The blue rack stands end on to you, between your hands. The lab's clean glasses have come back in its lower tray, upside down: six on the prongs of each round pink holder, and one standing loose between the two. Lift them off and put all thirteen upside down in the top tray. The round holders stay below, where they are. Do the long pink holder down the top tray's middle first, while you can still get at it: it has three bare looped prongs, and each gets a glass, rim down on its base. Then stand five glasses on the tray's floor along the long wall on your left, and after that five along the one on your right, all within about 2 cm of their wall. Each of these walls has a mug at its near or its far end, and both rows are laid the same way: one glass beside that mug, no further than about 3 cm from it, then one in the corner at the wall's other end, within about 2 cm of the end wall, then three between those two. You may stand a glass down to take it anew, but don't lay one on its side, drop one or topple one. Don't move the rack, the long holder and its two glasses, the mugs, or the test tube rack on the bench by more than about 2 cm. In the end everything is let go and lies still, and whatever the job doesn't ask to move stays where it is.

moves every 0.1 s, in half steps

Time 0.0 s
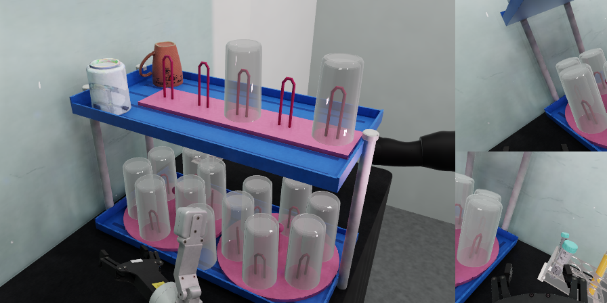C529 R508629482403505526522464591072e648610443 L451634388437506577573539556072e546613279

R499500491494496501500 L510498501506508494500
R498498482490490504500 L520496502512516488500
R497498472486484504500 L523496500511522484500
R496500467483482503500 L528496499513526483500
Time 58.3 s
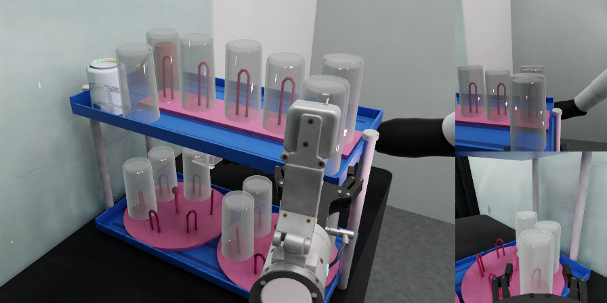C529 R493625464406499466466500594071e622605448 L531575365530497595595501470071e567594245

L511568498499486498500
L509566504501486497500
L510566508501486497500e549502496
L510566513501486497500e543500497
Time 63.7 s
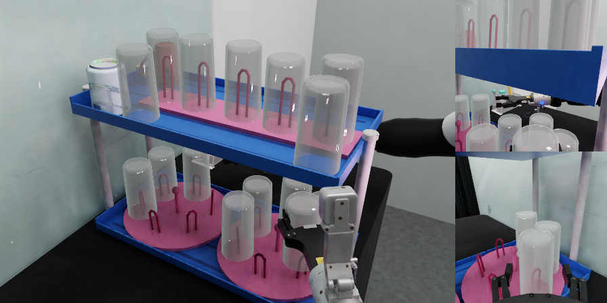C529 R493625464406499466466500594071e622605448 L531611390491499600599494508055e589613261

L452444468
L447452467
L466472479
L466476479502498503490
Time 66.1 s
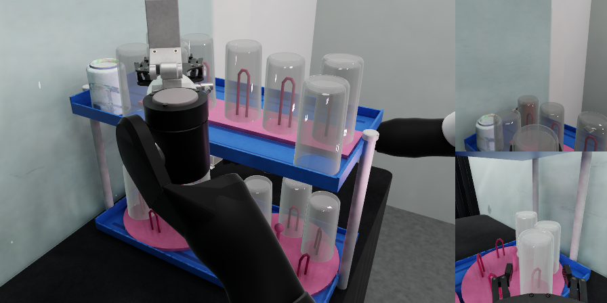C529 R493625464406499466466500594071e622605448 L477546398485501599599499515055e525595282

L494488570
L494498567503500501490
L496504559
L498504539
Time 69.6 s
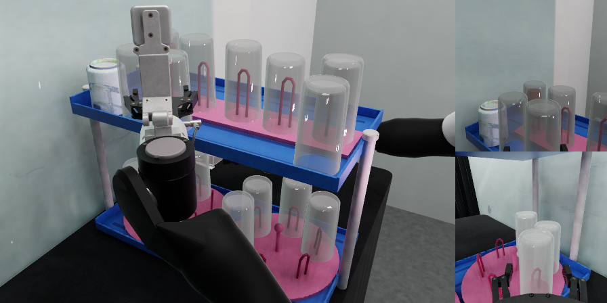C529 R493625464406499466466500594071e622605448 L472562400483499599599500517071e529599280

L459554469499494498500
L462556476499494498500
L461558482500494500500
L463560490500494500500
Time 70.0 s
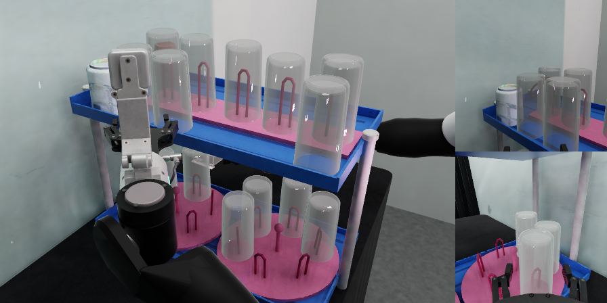C529 R493625464406499466466500594071e622605448 L464572396479499598598500521071e532601277

L467566497499494498500
L474566507499494498500
L476566515499494498500
L481564523499492498500
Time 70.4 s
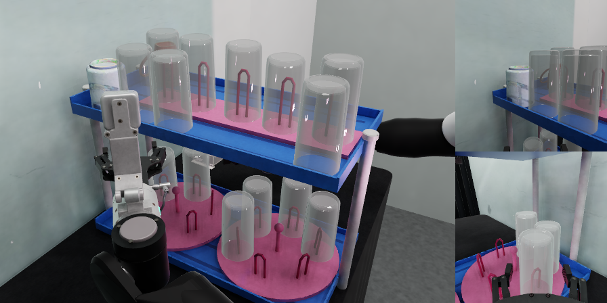C529 R493625464406499466466500594071e622605448 L458585397474500597597500526071e533604280

L485562528502492499500
L492560536502492499500
L493562537499492498500
L496558540501494497500
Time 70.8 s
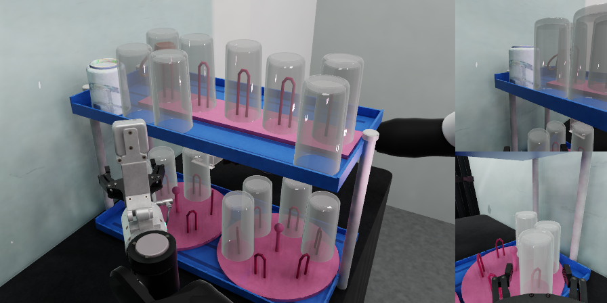C529 R493625464406499466466500594071e622605448 L456598404469500595595500531071e535608286

L496554543502492499500
L497550544502492499500
L500552545502492499500
L500550545500492500500
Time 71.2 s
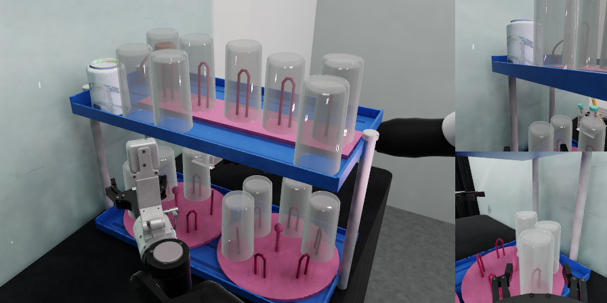C529 R493625464406499466466500594071e622605448 L455609412463499593593500537071e537612294

L502550548499492498500
L500548549502492499500
L502546548502492499500
L500528531
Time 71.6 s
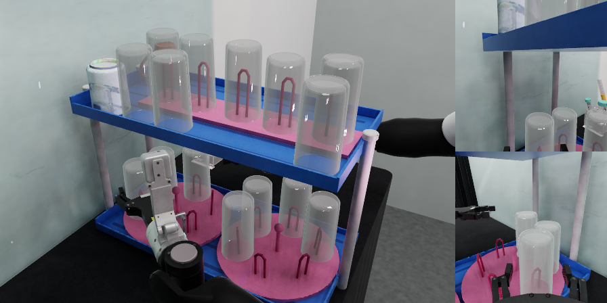C529 R493625464406499466466500594071e622605448 L455619421457499590590499543071e539614302

L501520528500496500500
L498524527500494500500
L503526531500496500500
L501516521
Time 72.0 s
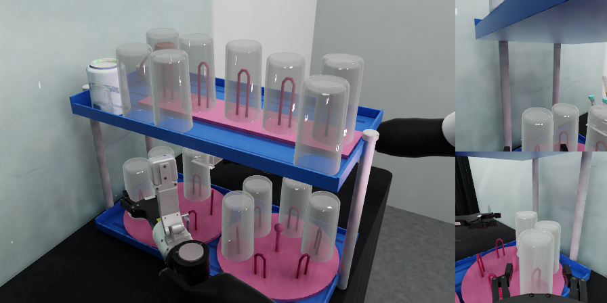C529 R493625464406499466466500594071e622605448 L455624425455499589589500545071e540615308

L500510519500496500500
L499510517
L503508517
L500508512500498500500
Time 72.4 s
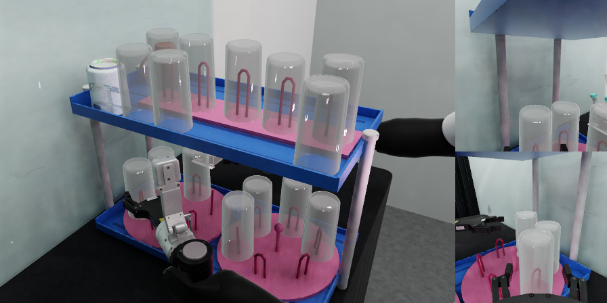C529 R493625464406499466466500594071e622605448 L455627428453500588588500547071e540615311

L498508513
L499506514500498500500
L499506514
L502502511
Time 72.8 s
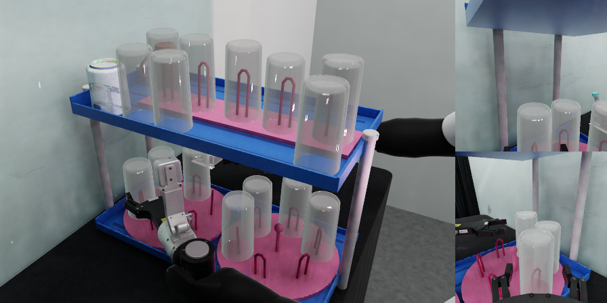C529 R493625464406499466466500594071e622605448 L455629430452500588588500548071e540614313

L500498504
L499496503
L499496503
hold
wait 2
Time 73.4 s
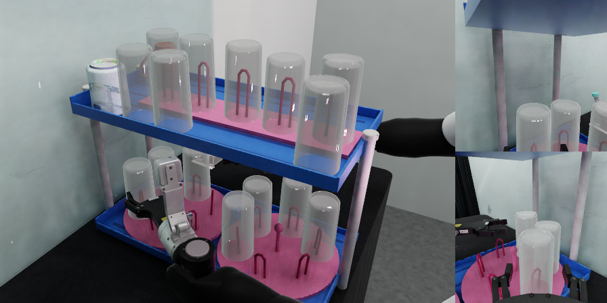C529 R493625464406499466466500594071e622605448 L455628431452500588588500548071e540614314

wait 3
L491500512
L485500526
L483496537
L481498538
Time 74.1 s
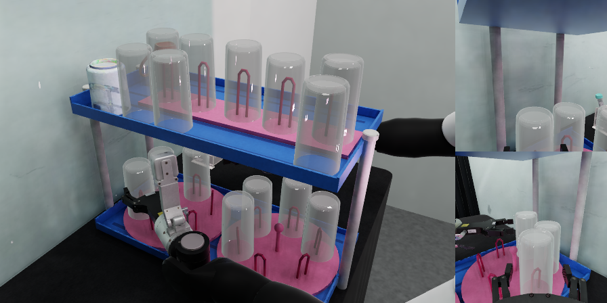C529 R493625464406499466466500594071e622605448 L452628436452500588588500548071e538611320

L482498532
L489498521
L492498517
L492500517
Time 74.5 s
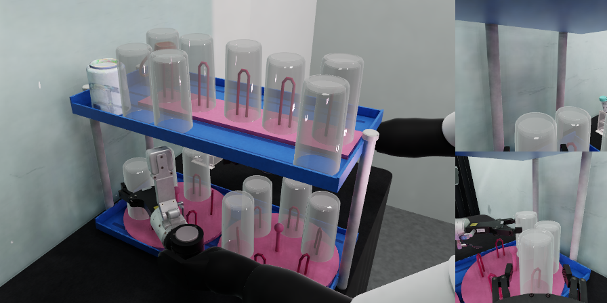C529 R493625464406499466466500594071e622605448 L449628440452500588588500548071e536608327

L493498516
L494498513
L494498513
L492498514
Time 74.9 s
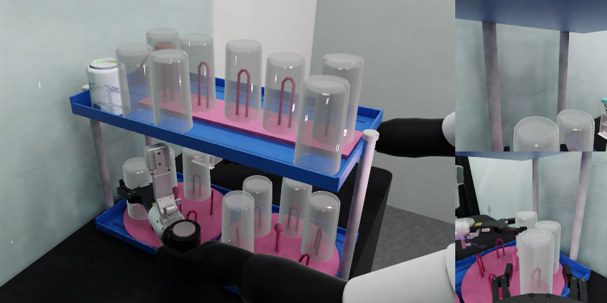C529 R493625464406499466466500594071e622605448 L448628443452500588588500548071e535605331

L493498511
L497500507
hold
hold
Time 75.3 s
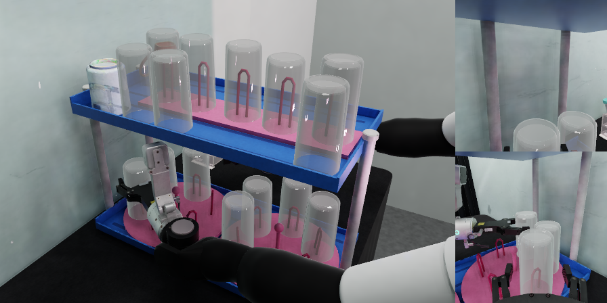C529 R493625464406499466466500594071e622605448 L447628444452500588588500548071e534603333

hold
hold
L500498500500498500472
L500498500500498500472
L502502499500500500482
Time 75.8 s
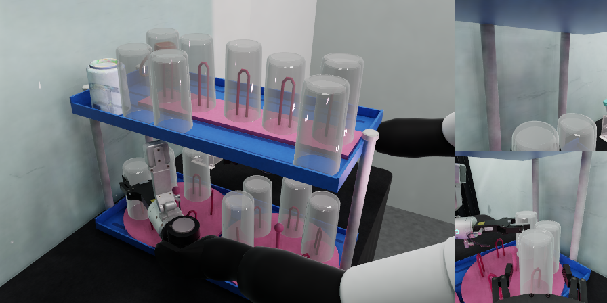C529 R493625464406499466466500594071e622605448 L447627445451499587587500549052e535603333

L501504497499500498491
L501494494503500501491
L501484490508500502491
L499466479519504505490
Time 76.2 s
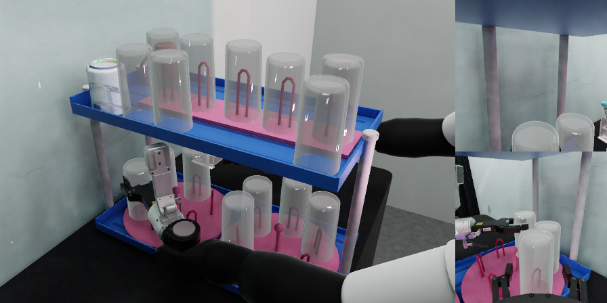C529 R493625464406499466466500594071e622605448 L448626443453495588588499547052e535604332

L498446471529506505490
L493438462524506504490
L494432459519508505490
L494426445512508504490
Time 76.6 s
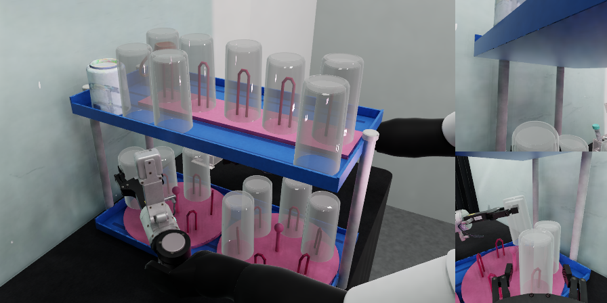C529 R493625464406499466466500594071e622605448 L448615436458481589591494541052e534606325

L496430432504506502490e489522406
L500442427497504502490e490516400
L507454435492506502490
L505470462
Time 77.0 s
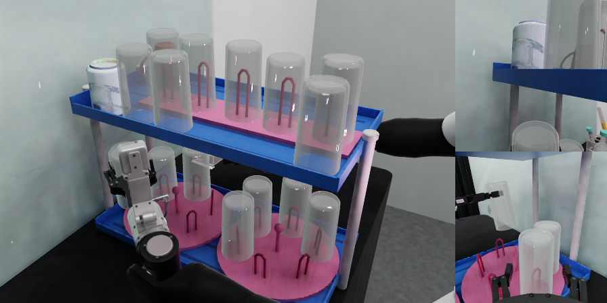C529 R493625464406499466466500594071e622605448 L448606423462484591592495538052e533609308

L501468460497502502490
L505464447494504501490
L501450429492504502490
L504448427491504501490
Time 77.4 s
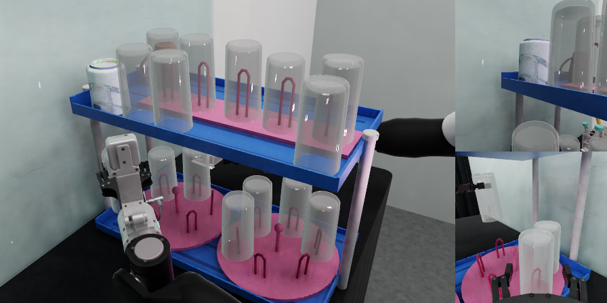C529 R493625464406499466466500594071e622605448 L449600412464489593593496535052e532608296

L511430427489504502490
L518418426487504501490
L527398437489504502490
L531388448492504502490
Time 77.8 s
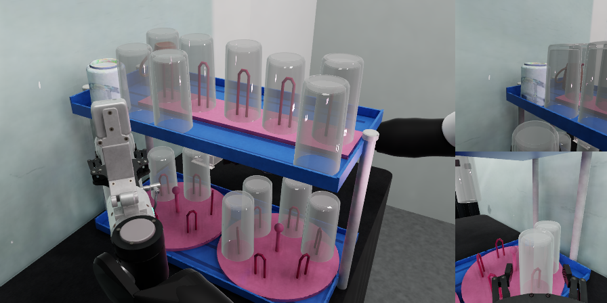C529 R493625464406499466466500594071e622605448 L453584398467499594594497533052e531603281

L541384460495504503490
L542384465498504504490
L553386475499506506490
L557386479500504504490
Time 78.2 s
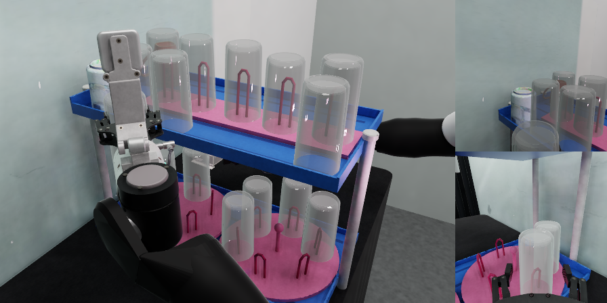C529 R493625464406499466466500594071e622605448 L462564392471502596596498530052e530597274

L566400492
L568416500500504504490
L571442513499506503490
L565454518
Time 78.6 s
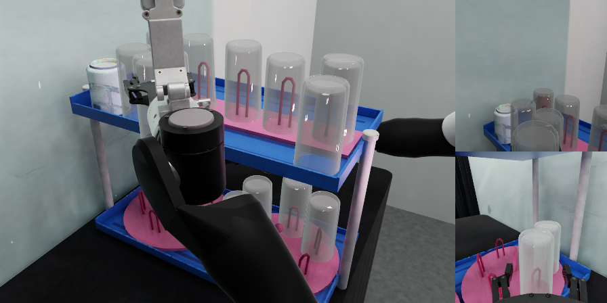C529 R493625464406499466466500594071e622605448 L474551393472502596596499528052e529595274

L567472529
L570478534504504502490
L565494540503506501490
L555502539
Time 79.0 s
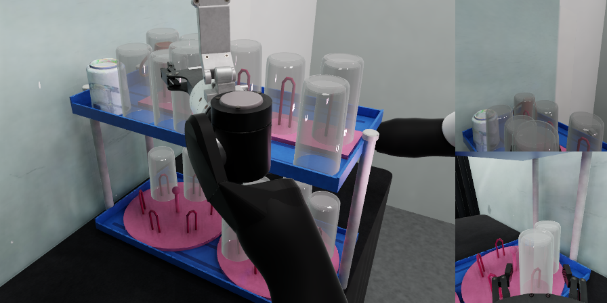C529 R493625464406499466466500594071e622605448 L486549400474502597597498526053e529598278

L536502527
L524506520
L516514518502502503490
L515516517
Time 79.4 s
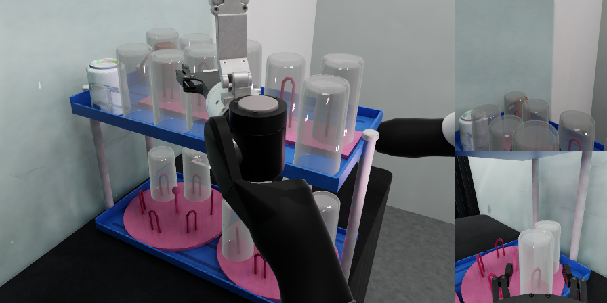C529 R493625464406499466466500594071e622605448 L490552404475501597597499525053e530600281

L508516509
L504514502
L503514501
L502512499
